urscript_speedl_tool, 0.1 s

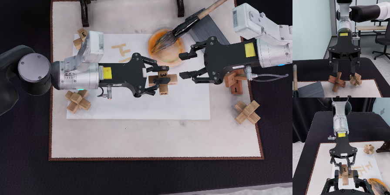R 66 653 278, -92 40 0, 0 0 100, 32. L 17 705 279, 96 25 9, 9 2 -100, 17. Camera 860, -2 95 31, 100 2 0

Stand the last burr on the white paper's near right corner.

speedl(in_tool([-0.010, -0.003, 0.003, 0.00, 0.00, 0.00]), a=5) # right
rq_move(138) # right
speedl(in_tool([-0.057, 0.065, 0.198, 0.40, 0.00, -0.17]), a=5) # left
rq_move(255) # left
